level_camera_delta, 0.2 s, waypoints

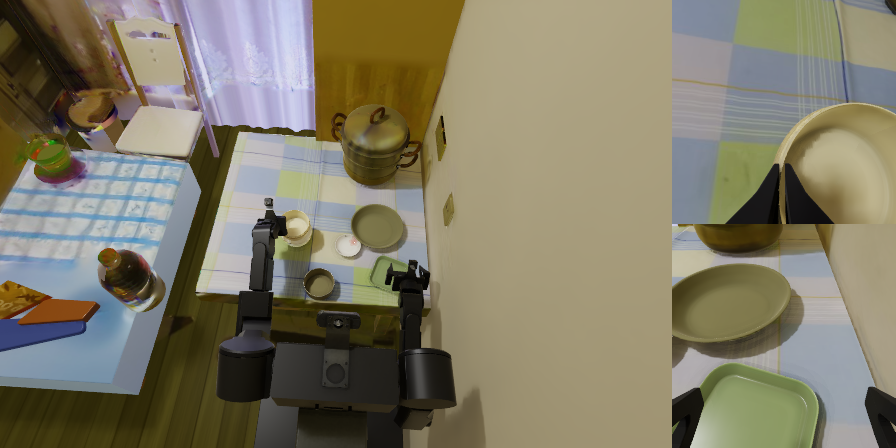R 277 1216 603, 6 39 92, 100 1 -7, 99. L -181 1202 781, 17 67 72, 98 -19 -6, 3. Camera 1317, 2 84 54, 100 -3 0

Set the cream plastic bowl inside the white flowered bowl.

R499498501 L504520500497500501497
